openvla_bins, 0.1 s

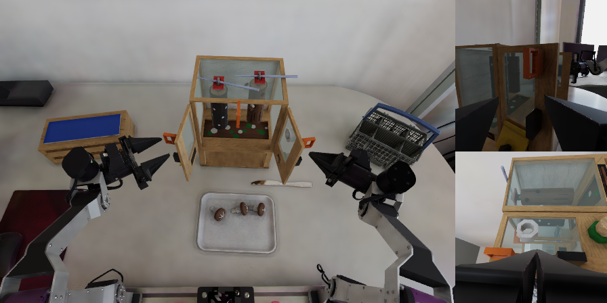R 232 10 662, -84 -47 28, -1 52 85, 0. L -179 -8 660, 86 -43 26, 50 75 -43, 59. Camera 848, 1 -52 -85

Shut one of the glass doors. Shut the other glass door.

122 128 128 127 129 132 0 135 129 128 127 128 126 46
